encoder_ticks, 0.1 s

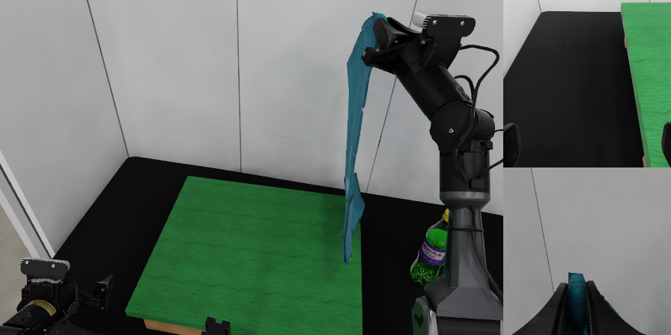R joints 7 88 -126 39 34 -21, 385 -180 633, 85 47 25, 51 -85 -14, 11. L joints 1 -1 -29 2 62 -1, 107 316 204, 86 6 -51, 6 -100 -2, 101. Camera -265 -93 877, 74 15 -66, 19 -98 0
2125,3048,613,2496,2430,1809,11,2064,2042,1717,2073,2758,2040,101

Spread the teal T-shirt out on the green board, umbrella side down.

2230,2933,851,2404,2330,1795,0,2064,2042,1717,2073,2758,2040,101
